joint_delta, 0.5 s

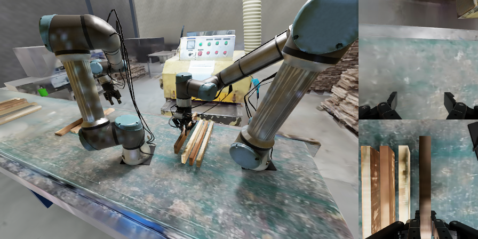R joints 143 -102 137 -125 -90 70, 93 45 92, 0 1 -100, 28 96 1, 18. L joints 115 -78 106 -108 -101 -136, 403 585 122, -8 -25 -97, -29 -92 26, 80. Camera -564 -2 571, 85 9 -51, 9 -100 -4

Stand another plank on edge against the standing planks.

R506564543400498502482 L595596448363601577500
